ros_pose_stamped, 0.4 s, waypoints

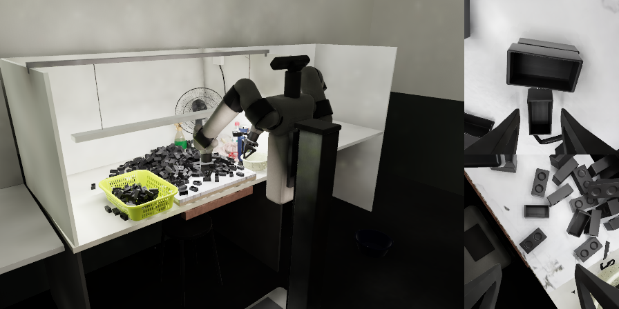R 443 -180 118, 23 35 -91, 84 -55 1, 68. L 507 22 22, -1 0 -100, -86 52 1, 37. Camera -848 990 753, 72 -60 -34, -64 -77 0
right_pose: {position: {x: 0.4433, y: -0.1798, z: 0.1175}, orientation: {x: -0.859, y: -0.466, z: -0.190, w: 0.099}}
right_gripper: {position: 0.0676}
left_pose: {position: {x: 0.5070, y: 0.0224, z: 0.0221}, orientation: {x: 0.491, y: -0.871, z: -0.003, w: 0.006}}
left_gripper: {position: 0.0368}

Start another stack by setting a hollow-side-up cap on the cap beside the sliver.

right_pose: {position: {x: 0.4432, y: -0.1800, z: 0.1175}, orientation: {x: -0.859, y: -0.466, z: -0.191, w: 0.099}}
right_gripper: {position: 0.0694}
left_pose: {position: {x: 0.5069, y: 0.0216, z: 0.0154}, orientation: {x: 0.491, y: -0.871, z: -0.003, w: 0.006}}
left_gripper: {position: 0.0378}
